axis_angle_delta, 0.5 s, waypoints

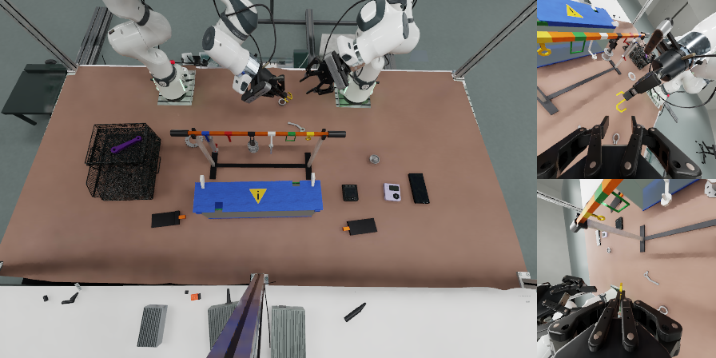R 265 88 316, 0 71 -71, -4 -71 -71, 4. L 244 172 346, 0 -71 -70, -60 -56 57, 48. Camera 868 27 1050, -31 0 -95, -1 100 0

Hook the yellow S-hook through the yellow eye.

right position: 1.3 1.0 -0.3; rotation: -0.55 -0.78 -0.32 8.1; gripper: 0.0
left position: 1.0 4.6 -1.3; rotation: 1.00 0.00 -0.08 8.1; gripper: 4.9
